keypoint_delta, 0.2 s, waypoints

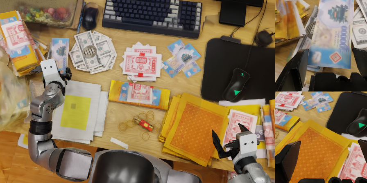R 273 780 44, -20 57 80, 97 4 22, 81. L -289 894 265, -14 68 72, 98 1 18, 62. Camera 944, 0 98 20, 100 0 0

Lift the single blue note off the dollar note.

R500500500 L510480490512499493537499516
